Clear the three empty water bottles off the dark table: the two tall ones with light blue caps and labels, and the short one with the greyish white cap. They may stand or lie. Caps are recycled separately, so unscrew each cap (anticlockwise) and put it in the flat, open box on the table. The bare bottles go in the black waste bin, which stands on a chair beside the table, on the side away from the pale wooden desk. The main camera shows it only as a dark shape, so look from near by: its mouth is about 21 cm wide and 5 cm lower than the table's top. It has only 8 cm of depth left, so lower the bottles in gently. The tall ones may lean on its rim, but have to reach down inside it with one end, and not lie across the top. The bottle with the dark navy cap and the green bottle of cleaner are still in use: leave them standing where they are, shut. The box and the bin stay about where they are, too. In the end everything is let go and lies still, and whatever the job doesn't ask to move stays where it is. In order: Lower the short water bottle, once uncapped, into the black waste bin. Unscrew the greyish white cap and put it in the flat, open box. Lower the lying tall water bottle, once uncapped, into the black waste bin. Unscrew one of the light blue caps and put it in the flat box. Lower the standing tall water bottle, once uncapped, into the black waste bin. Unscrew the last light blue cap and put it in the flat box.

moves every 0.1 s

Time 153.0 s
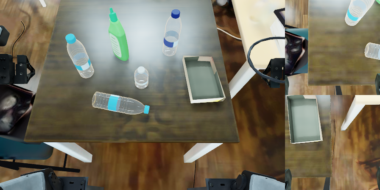C565 R589618320500588547600500499098 L411617323499587549600500501098

R491503511498498501500 L499504500501504502500
R482507523496496502500 L498508500503507505500
R483506522496496502500 L499508500503507505500
R478508520495496502500 L499506499505509506500
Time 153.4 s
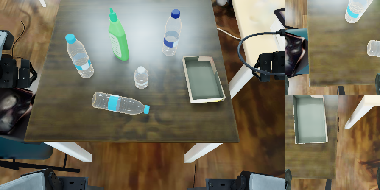C565 R584621326496590543600502505098 L411620323499587549600503496098

R474507517495496502500 L498504500506510508500
R465508520494494502500 L497508500506512510500
R475509514494497502500 L497505501505510508500
R475511511493498501500 L496506502506510508500
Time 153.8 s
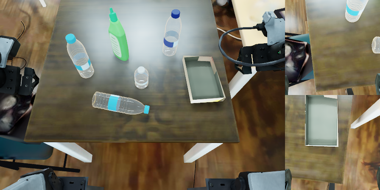C565 R575624332492592538599504512098 L410624322498585552599510487098

R472511509493497500500 L495507502507510509500
R464511512492495500500 L496510501507512510500
R472510508493497500500 L498505501506510508500
R474512507493498499500 L497504503507510509500
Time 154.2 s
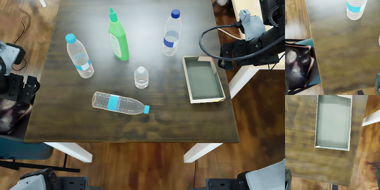C565 R564627337489594532598505518098 L409627322497583556596518479098

R473512507494498499500 L498507503507511509500
R465513510494496498500 L497511501507512510500
R474511508494498499500 L498506502506510508500
R474512507495499498500 L499505503507511508500
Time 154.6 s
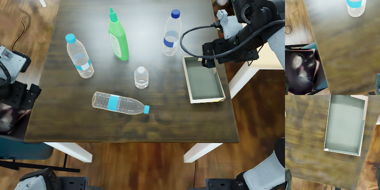C565 R554631341488595527597506523098 L409632321495580559592527471098

R473512507495499497500 L499507504507512508500
R467514509495498497500 L500512502507513509500
R473513506495498498500 L501507502506511507500
R475516504495499497500 L502504503507510507500
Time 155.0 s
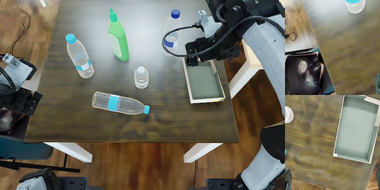C565 R543635345488596524596505527098 L408636321495578562587535464098

R474515504496500497500 L501504504507510506500
R467517508497500497500 L501508503506511507500
R473515505497500498500 L502505503505509505500
R474517505498501498500 L502503503505508505500
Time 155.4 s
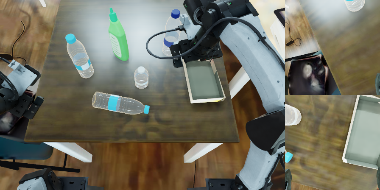C565 R533640347489597521596504529098 L408640321495576565581541459098

R473516506499501498500 L502502503505507504500
R467517510 L502504501505507504500
R472515507 L502502501504506503500
R472517506499501498500 L503499502504505502500
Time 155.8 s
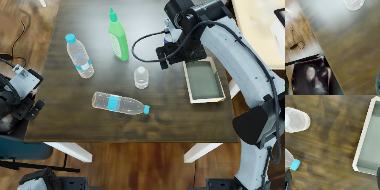C565 R523645349490597521595504530098 L408641321495574567578545456098

R472517506500501497500 L503497502503504501500
R466518508 L503497502503503500500
R473517503 L503498501502502499500
R473518503499500498500 L503499501
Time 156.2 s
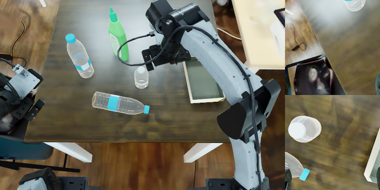C565 R513650351490597521595503532098 L407641321495573568577547456098

R473519503500501498500 L503499500
R468521504501500498500 L503499500
R474519501 L503499500
R478521501 L503499500
